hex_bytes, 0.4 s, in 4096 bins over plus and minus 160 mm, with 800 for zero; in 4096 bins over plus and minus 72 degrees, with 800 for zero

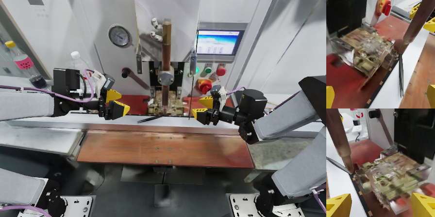R 138 445 409, -83 18 53, 54 6 84, 59. L -150 414 403, 84 38 38, 48 -23 -85, 93. Camera 561, 0 75 67, 100 0 0

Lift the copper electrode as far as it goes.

80874C9719898177AF59B7E28AEACE6AB8D48D6598
